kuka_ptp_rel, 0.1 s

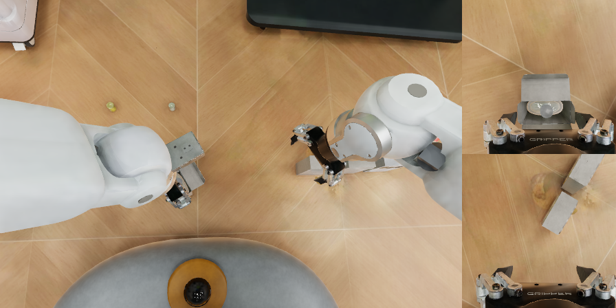R joints -28 47 -38 85 148 9 70, 417 -238 184, 0 0 -100, -87 -49 0, 88. L joints -8 -78 110 -75 -97 27 -9, 392 42 116, 7 -13 -99, -88 -47 0, 82. Camera 306 -3 776, 21 -12 -97, -5 -99 11

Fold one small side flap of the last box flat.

R: GRIP(88.4)
L: GRIP(79.7)
